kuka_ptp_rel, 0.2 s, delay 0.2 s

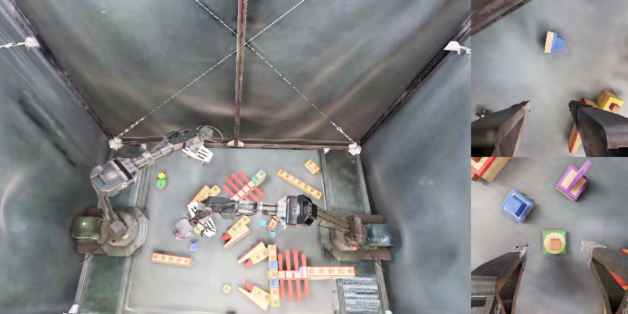R joints -6 49 -41 16 64 -47, 10 158 54, -22 31 -93, 81 59 0, 57. L joints 45 15 4 0 70 -20, 290 176 109, 0 -1 -100, -45 -89 1, 46. Camera -220 17 1235, 43 -1 -90, 2 -100 2

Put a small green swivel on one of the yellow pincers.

R: PTP_REL {A1 0.00, A2 -0.06, A3 -0.07, A4 -0.04, A5 0.11, A6 0.04}
R: GRIP(57.2)
L: PTP_REL {A1 0.02, A2 -0.17, A3 0.24, A4 -0.06, A5 -0.21, A6 -0.05}
L: GRIP(47.7)
